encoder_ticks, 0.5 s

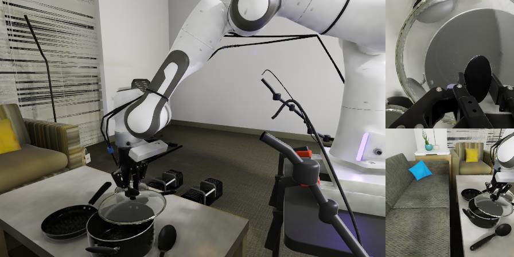R joints 13 66 -2 -82 4 149 23, 671 140 202, 0 1 -100, 27 96 1, 35. Camera 212 778 596, 34 -91 -22, -94 -35 0
2200,2798,2029,1116,2095,3742,2307,35

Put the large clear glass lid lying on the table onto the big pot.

2221,2885,2016,1289,2095,3652,2351,0
